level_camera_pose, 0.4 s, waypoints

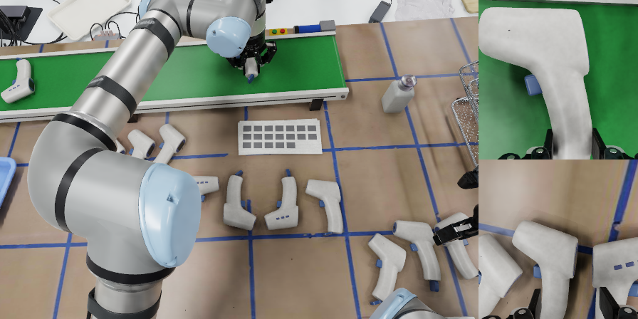R 438 736 119, -19 97 -12, 95 21 21, 59. L -3 699 586, 1 100 5, 100 -2 9, 38. Camera 815, -5 91 40, 100 5 0
R609684280481597488595521521059 L499675397501600505600498509038

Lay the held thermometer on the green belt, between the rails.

R623691272500600500598500517058 L499678396501600504600499509056
